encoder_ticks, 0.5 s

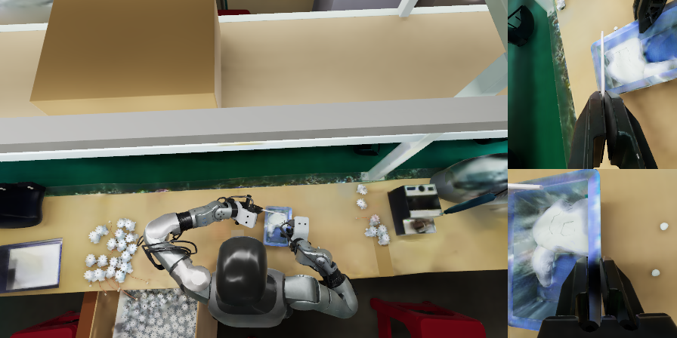R joints 3 -45 -1 -48 106 47 -57, 190 -138 59, 55 20 -81, -5 -96 -27, 8. L joints -88 64 -89 -23 -36 5 -19, 250 -29 120, 14 -81 -57, -84 21 -51, 2. Camera 44 -20 1141, 33 2 -94, 3 -100 -1
2076,1532,2040,1502,3255,2586,1404,8,1051,2780,1034,1789,1636,2105,1833,2

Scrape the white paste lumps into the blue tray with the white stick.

2076,1532,2040,1502,3255,2586,1404,0,1022,2727,1096,1921,1289,2242,1682,0
